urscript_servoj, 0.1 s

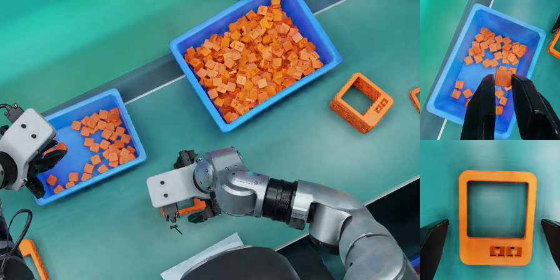R joints -44 -11 46 13 -20 51 54, 237 3 15, 5 36 -93, 99 -17 -1, 81. L joints -93 45 54 120 92 -5 -63, 362 157 143, 18 -58 -79, -94 -35 5, 15. Camera 115 14 1029, 18 -8 -98, -41 -91 0
servoj([-0.7747, -0.1861, 0.8111, 0.2212, -0.3569, 0.8867, 0.9507]) # right
rq_move(3) # right
servoj([-1.6177, 0.7900, 0.9407, 2.0863, 1.5975, -0.0951, -1.0941]) # left
rq_move(207) # left

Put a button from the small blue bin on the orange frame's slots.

servoj([-0.7814, -0.2052, 0.8193, 0.1438, -0.3687, 0.9555, 0.9800]) # right
rq_move(0) # right
servoj([-1.5995, 0.7589, 0.9380, 2.0228, 1.6103, -0.1366, -1.1519]) # left
rq_move(254) # left
